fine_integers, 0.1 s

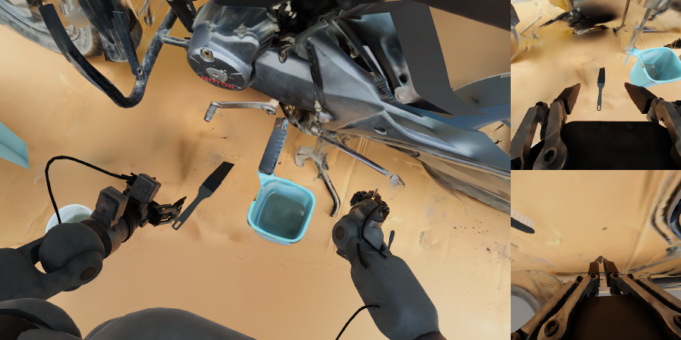R 549 -150 28, 63 -12 -77, 16 99 -2, 10. L 321 290 239, 68 -12 -72, -18 -98 0, 79. Camera 113 10 1214, 31 12 -94, 37 -93 0
54918,-14996,2820,1937,24463,-956,974,32051,28987,23910,28435,-2530,11423,7935

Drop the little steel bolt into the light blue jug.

51375,-13068,7982,741,24429,-287,0,32048,28988,23907,28436,-2533,11420,7948
